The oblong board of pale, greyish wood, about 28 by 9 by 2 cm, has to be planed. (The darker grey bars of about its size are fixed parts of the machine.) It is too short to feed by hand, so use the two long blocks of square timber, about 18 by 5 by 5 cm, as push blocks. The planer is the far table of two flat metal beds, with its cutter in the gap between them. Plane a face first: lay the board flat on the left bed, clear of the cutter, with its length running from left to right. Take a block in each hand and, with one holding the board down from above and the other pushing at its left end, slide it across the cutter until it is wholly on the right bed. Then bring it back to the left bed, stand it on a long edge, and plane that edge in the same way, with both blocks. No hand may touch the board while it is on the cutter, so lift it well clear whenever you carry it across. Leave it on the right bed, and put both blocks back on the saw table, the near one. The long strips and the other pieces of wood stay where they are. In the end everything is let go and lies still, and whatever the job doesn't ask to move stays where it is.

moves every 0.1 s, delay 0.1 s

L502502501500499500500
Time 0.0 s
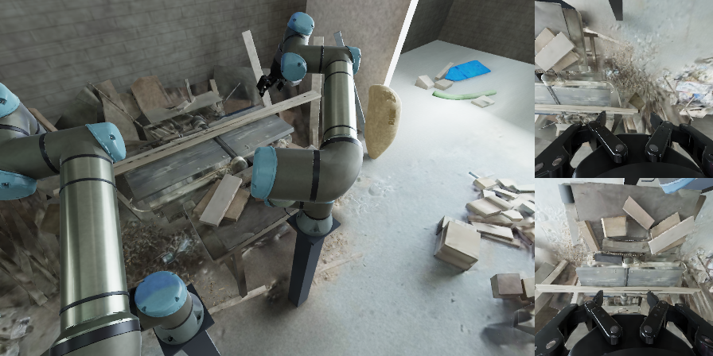C545 R509626492470588537421499439087 L366624376468586539423500436088

L504504502500497499500
L515514507501490497500
L523523512502484494500
L538536520504475492500
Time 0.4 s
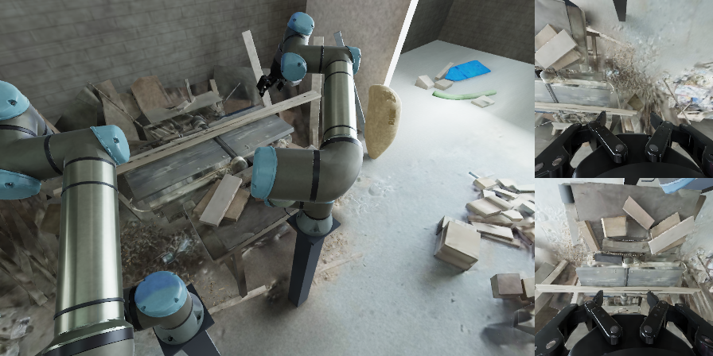C545 R509626492470588537421499439087 L370628379467587536430503428088

L545544523504470490500
L552550527505465489500
L552551527505464488500
L553551527505464488500
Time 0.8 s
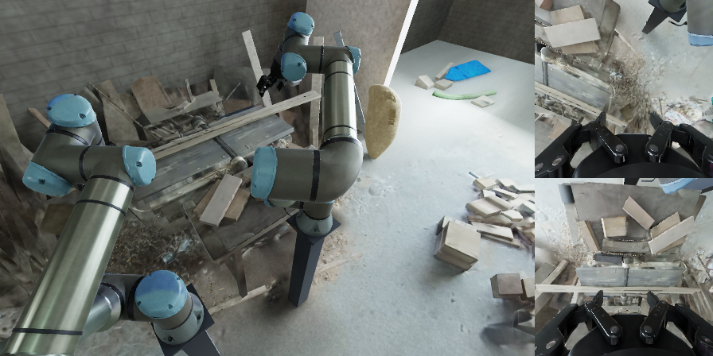C545 R509626492470588537421499439087 L388645388466590527467515407088

L553552527504465488500
L553552527504465488500
L553552528505464488500
L554551528505464489500
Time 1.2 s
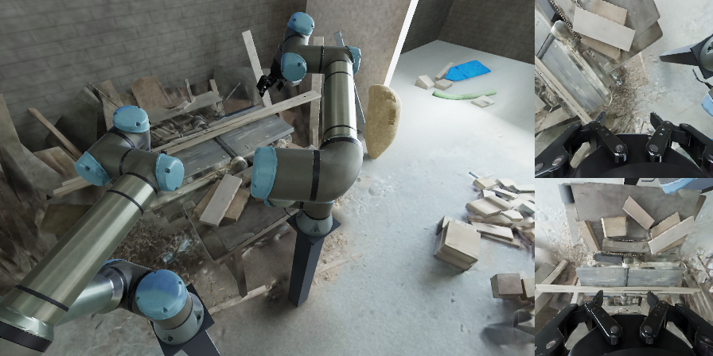C545 R509626492470588537421499439087 L407664398470594518514523404088

L553552528504464489500
L554552528504465488500
L553552527505464488500
L554551527505465488500
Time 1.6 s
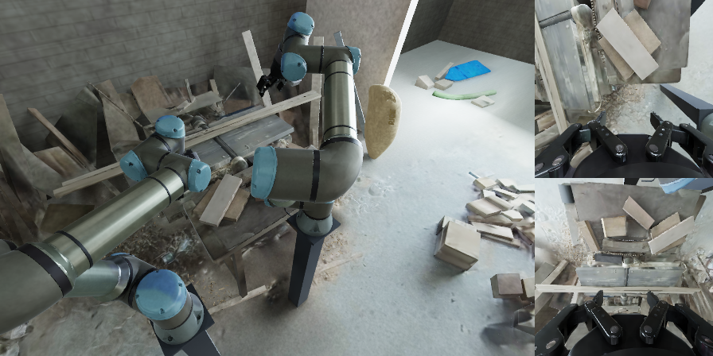C545 R509626492470588537421499439087 L427683408478597511558523422088

L554552527504464488500
L549548525504468489500
L545544523504470490500
L534533517503478493500
